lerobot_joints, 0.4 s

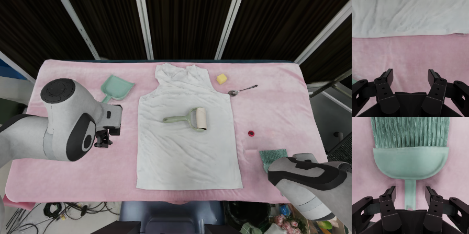R joints -13 10 -17 -162 19 171 -100, 289 -461 21, 0 0 -100, 9 -100 0, 50. L joints -9 -9 7 -149 2 140 40, 433 234 178, 0 0 -100, -100 -4 0, 60. Camera 244 -20 851, 36 2 -93, 3 -100 0
{"right_j1.pos": -13.4, "right_j2.pos": 10.1, "right_j3.pos": -17.3, "right_j4.pos": -161.7, "right_j5.pos": 18.8, "right_j6.pos": 170.9, "right_j7.pos": -99.8, "right_grip.pos": 59, "left_j1.pos": -8.6, "left_j2.pos": -8.9, "left_j3.pos": 6.5, "left_j4.pos": -148.6, "left_j5.pos": 1.6, "left_j6.pos": 139.8, "left_j7.pos": 39.5, "left_grip.pos": 70}

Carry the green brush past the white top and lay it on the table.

{"right_j1.pos": -13.5, "right_j2.pos": 10.0, "right_j3.pos": -17.1, "right_j4.pos": -162.0, "right_j5.pos": 19.1, "right_j6.pos": 171.3, "right_j7.pos": -100.2, "right_grip.pos": 54, "left_j1.pos": -8.6, "left_j2.pos": -8.9, "left_j3.pos": 6.5, "left_j4.pos": -148.6, "left_j5.pos": 1.6, "left_j6.pos": 139.8, "left_j7.pos": 39.5, "left_grip.pos": 70}
